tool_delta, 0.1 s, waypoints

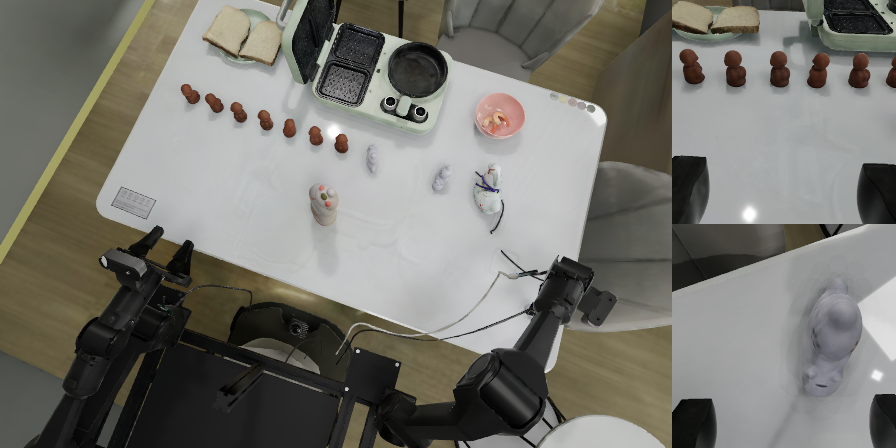R 489 841 4, 36 91 -19, -59 7 -81, 60. L -338 743 127, 35 31 88, 93 0 -37, 55. Camera 944, 0 98 21, 100 0 0

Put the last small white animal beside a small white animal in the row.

R511521517489503507501 L500500499499499499501
